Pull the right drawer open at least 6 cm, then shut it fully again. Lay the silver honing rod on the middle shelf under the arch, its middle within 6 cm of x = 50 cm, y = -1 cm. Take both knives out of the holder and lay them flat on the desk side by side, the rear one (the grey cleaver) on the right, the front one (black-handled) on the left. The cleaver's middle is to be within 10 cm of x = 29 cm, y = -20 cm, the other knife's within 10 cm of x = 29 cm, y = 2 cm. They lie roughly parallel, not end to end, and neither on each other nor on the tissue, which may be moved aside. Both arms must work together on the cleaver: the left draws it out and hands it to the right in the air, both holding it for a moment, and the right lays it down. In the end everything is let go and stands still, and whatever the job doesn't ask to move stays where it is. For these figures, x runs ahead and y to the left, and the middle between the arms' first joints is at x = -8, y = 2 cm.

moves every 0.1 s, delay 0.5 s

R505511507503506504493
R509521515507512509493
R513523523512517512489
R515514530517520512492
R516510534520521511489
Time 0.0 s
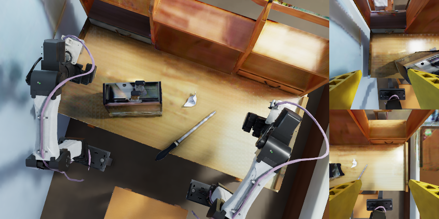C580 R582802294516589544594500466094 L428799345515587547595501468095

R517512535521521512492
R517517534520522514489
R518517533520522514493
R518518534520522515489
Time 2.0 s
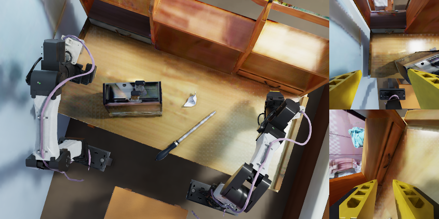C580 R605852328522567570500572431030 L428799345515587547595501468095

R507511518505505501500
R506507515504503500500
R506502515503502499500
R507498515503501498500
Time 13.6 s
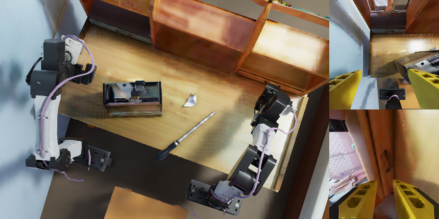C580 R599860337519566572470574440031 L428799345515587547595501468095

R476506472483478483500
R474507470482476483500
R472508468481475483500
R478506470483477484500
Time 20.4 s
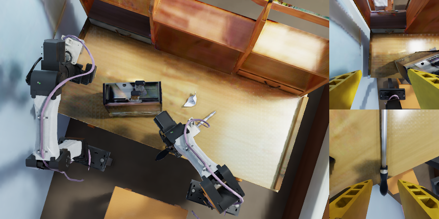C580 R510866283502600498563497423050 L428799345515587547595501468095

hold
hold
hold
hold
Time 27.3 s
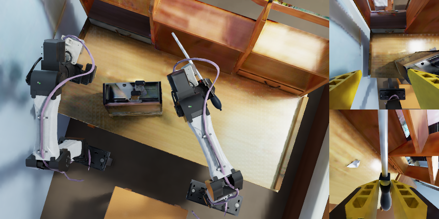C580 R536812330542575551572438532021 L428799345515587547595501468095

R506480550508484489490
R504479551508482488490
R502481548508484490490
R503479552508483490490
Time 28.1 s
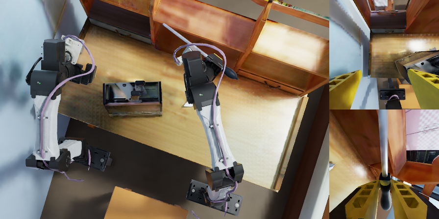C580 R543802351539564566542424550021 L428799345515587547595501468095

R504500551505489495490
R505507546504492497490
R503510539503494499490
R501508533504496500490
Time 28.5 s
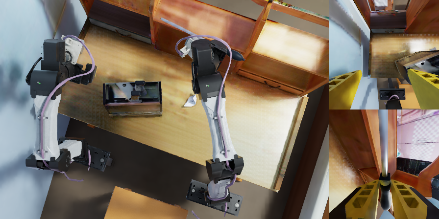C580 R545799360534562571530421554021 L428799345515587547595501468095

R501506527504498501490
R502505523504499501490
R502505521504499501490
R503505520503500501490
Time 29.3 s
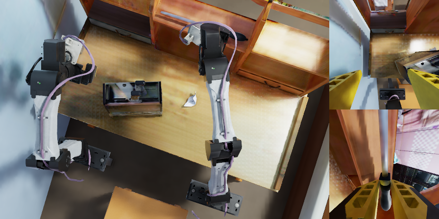C580 R547804375528563573522422559021 L428799345515587547595501468095

R502503515504500500490
R501501514505500500490
R502499514505500500490
R502499514505500500490
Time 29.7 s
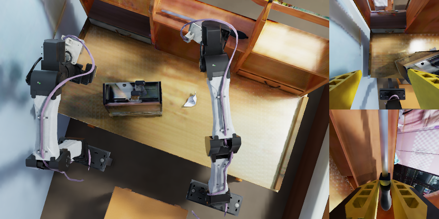C580 R548805377528564572522423560021 L428799345515587547595501468095

R501499514505500500490
R501499514505500501490
R500497512506500501490
R500494509505500501490
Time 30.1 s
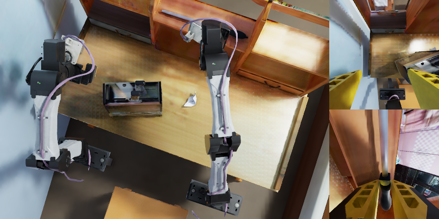C580 R548807378527565571522424561021 L428799345515587547595501468095

R500494505504500500490
R499498502
hold
hold
R500502499
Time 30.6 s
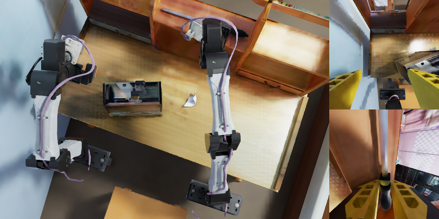C580 R549807381527562573522422559021 L428799345515587547595501468095

R500502498
R500502498
R500502499
hold
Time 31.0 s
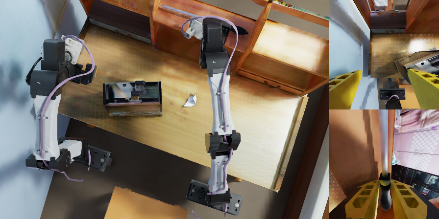C580 R548806381527561575522421557021 L428799345515587547595501468095

hold
hold
R500500499500500500514
R500500499500500500514
R500500499500500500513
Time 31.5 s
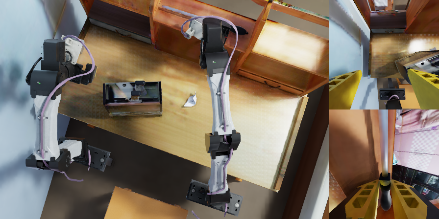C580 R548806381527561574522421557021 L428799345515587547595501468095

hold
R495493484
R490484470
R489482462498504502500
R487482460499507505500
R487496466498514509505
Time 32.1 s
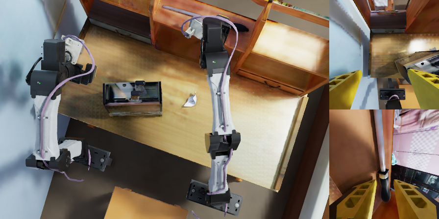C580 R548806382527560575522420556034 L428799345515587547595501468095

R492514469495519512505
R495527473494523514506
R497534473493525515500
R496534472493526515505
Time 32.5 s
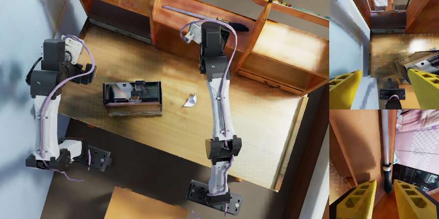C580 R546802374528560574523420556034 L428799345515587547595501468095

R495531472494526515500
R495533473493526515505
R495537473492526515500
R495540473491527514505
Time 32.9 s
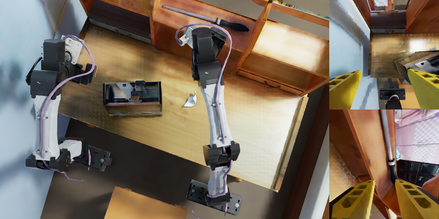C580 R543805368533566568541425552042 L428799345515587547595501468095

R495541474491527514500
R494540474491527514505
R494537473492526514500
R493536473492526514505
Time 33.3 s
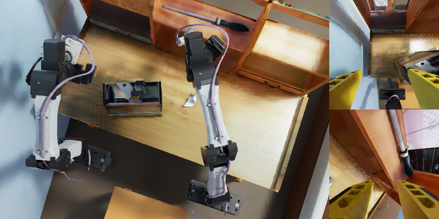C580 R541810361537572559563434541048 L428799345515587547595501468095

R491537472492526515500
R490541471490525515505
R489544471489525515500
R489544471489525515505
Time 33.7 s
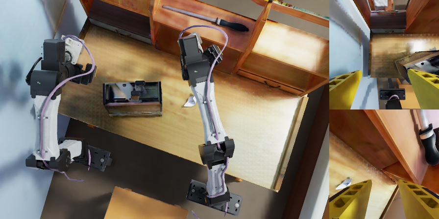C580 R539819355539580546580445526054 L428799345515587547595501468095

R489543472489525515500
R489542472489525515500
R489540472490526515500
R489540472490526515500
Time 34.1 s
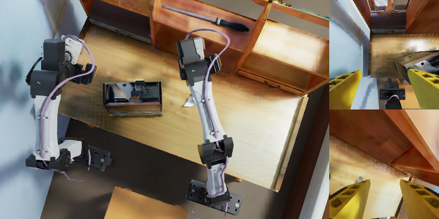C580 R537826349537586536591458507060 L428799345515587547595501468095

R490537473491526515500
R490533475492526515500
R490529477494526516500
R491527477494526516500
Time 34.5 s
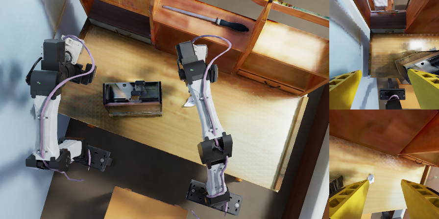C580 R535835344531592524595472488063 L428799345515587547595501468095

R492524478495527516500
R492520479496527516500
R491516481497525515500
R492509484498519512500
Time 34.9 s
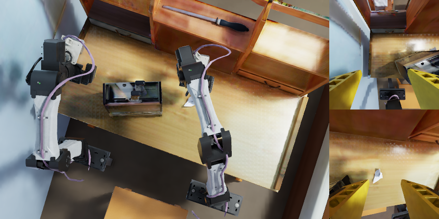C580 R531849337521597510592484465063 L428799345515587547595501468095

R494507488498515509500
R495507490498511507500
R497507491497509505500
R499507490497507504500
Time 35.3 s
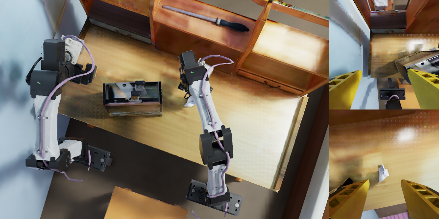C580 R530857332510599503584493447063 L428799345515587547595501468095

R500506490497506503500
R500507489496506503500
R500505489496505503500
R500504490496505503500
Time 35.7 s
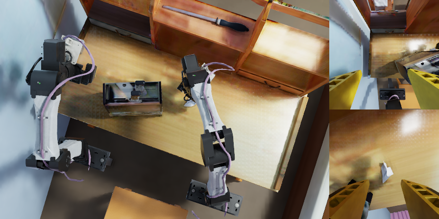C580 R528861331504600503578499438063 L428799345515587547595501468095

R501503489496504502500
R502501489496504502500
R502499489496503501500
R502498489496503501500
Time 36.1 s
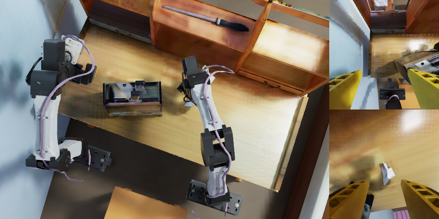C580 R527864331502600503576501435063 L428799345515587547595501468095

R502497489496502501500
R502497489496502501500
R502497490496502500500
R502497491496501500500
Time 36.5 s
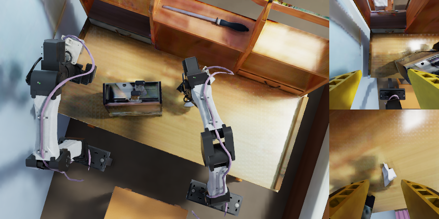C580 R527865330500600503575502434063 L428799345515587547595501468095

R501498493497500500500
R501499496
hold
hold
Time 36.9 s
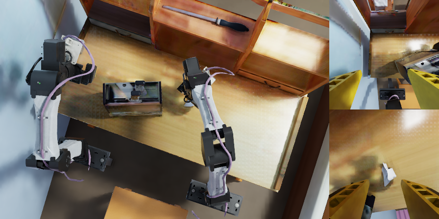C580 R527865330499600502574502432063 L428799345515587547595501468095

hold
hold
hold
R500513501
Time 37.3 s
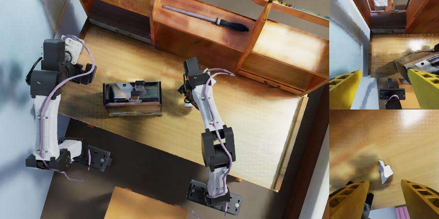C580 R528865328499600499573500432063 L428799345515587547595501468095

R501526500
R501533502502500500500
R501534507503500500500
R500528509503500500500
R500525506
R500523502
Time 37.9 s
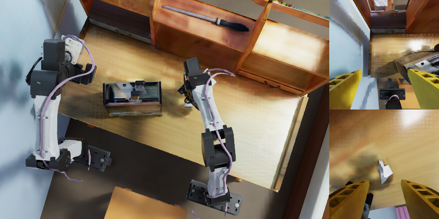C580 R528867327500600499573499432063 L428799345515587547595501468095

R501520500
R500517501498500499475
R500516500497500499475
R500516500497500499487
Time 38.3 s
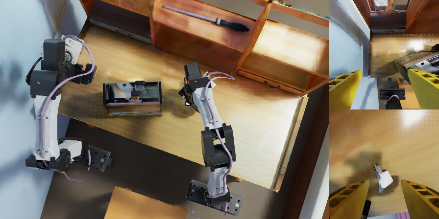C580 R528872327499600502573502432063 L428799345515587547595501468095

R501516500497500499500
R500513500
R500506501
R505502495501508500500
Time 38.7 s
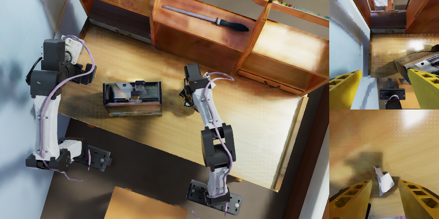C580 R528873327499600502573503432039 L428799345515587547595501468095

R510501488501517500500
R517500478501521500500
R522498469499523500500
R525498464499517499500
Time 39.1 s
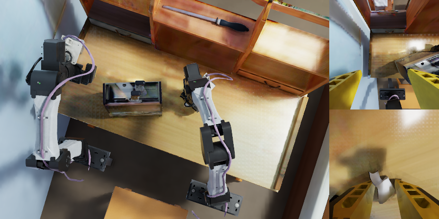C580 R528877327499600500573500432039 L428799345515587547595501468095

R524497463499511499500
R524497461499505499500
R525496461
R525495461
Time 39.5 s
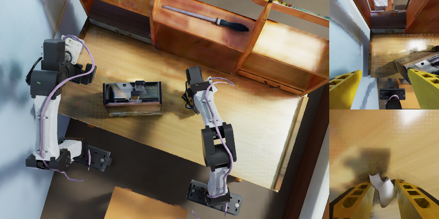C580 R531877323498600502562502421039 L428799345515587547595501468095

R524495460499500499500
R516495473
R508495487
R502494498502498499500
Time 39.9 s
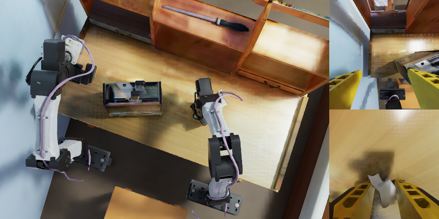C580 R539877311499600500553501415038 L428799345515587547595501468095

R501491494500498499516
R502487490498498499516
R502474487497498499513
R502461486496498499506
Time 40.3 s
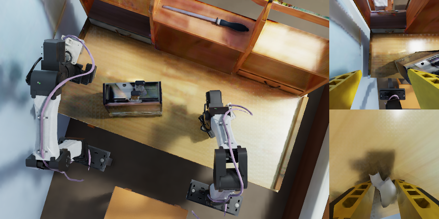C580 R545877301499600498552499414038 L428799345515587547595501468095

R501446497501499499500
R501438507505499499500
R501454504504499499500
R501473497
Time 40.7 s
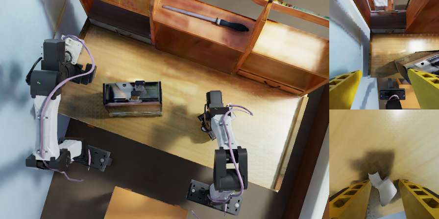C580 R545877300499600496552497415056 L428799345515587547595501468095

R502489489
R502493490
R501493494
R501493495
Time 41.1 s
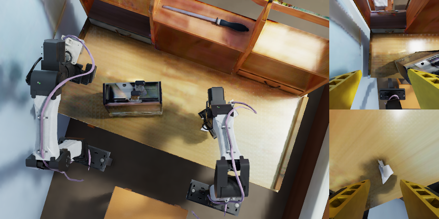C580 R545861304498600502552502415059 L428799345515587547595501468095

R501493497
R501493499
R501495500
R500498501
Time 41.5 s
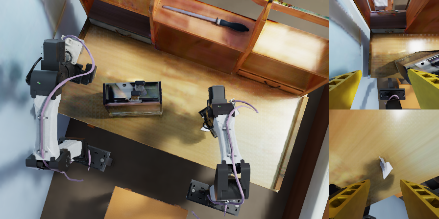C580 R545860302499600499552500415059 L428799345515587547595501468095

R500499502
R500499502
R500499502
hold
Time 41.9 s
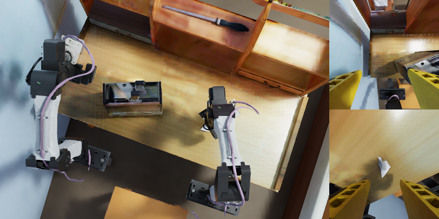C580 R545859301499600499553499415059 L428799345515587547595501468095

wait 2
R505486500508497497500
R511472499515494493500
R509464498520492490500
R505467497521491488500
R490481500519491488500
R477490503519490487500
R467494507520492488500
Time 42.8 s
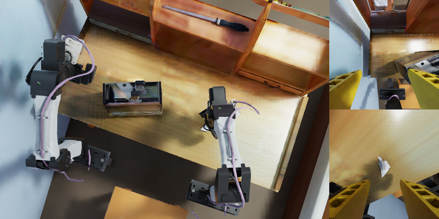C580 R546854301501600506555504416059 L428799345515587547595501468095

R465494510522495489500
R478496512517500492500
R478495513519501493500
R474494513521500492500
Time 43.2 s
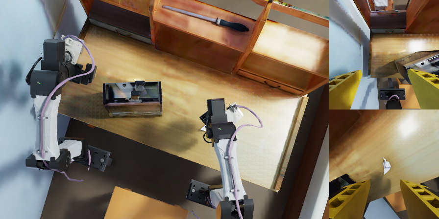C580 R543843299510595529566515426059 L428799345515587547595501468095

R479496510517500494500
R475493511519500494500
R474490513522500493500
R478494509518500494500
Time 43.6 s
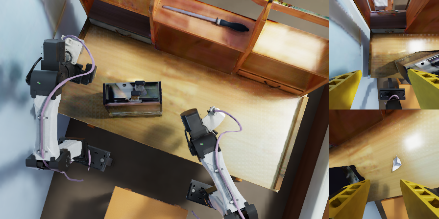C580 R533841301516587546575520437059 L428799345515587547595501468095

R474495510519499494500
R472495512520500492500
R477498510516500493500
R473496509518499493495
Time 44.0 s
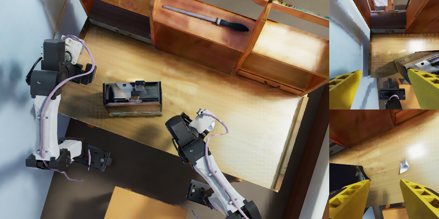C580 R523838302518577561581524446059 L428799345515587547595501468095

R471491510522499493495
R464489510525497491500
R459488509526495490500
R462482511527495490500
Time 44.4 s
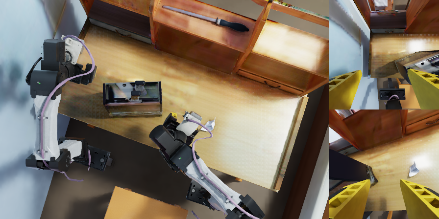C580 R512835303518565574587525457059 L428799345515587547595501468095

R462477511528495490500
R463473511528495491500
R462470510527494491500
R463466509527494491500
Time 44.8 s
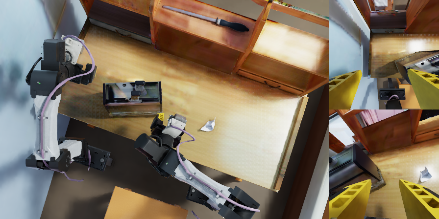C580 R502833305517548586591526468055 L428799345515587547595501468095

R463462508528493491500
R465461507527493492500
R466460507527492493500
R474468513522493495500
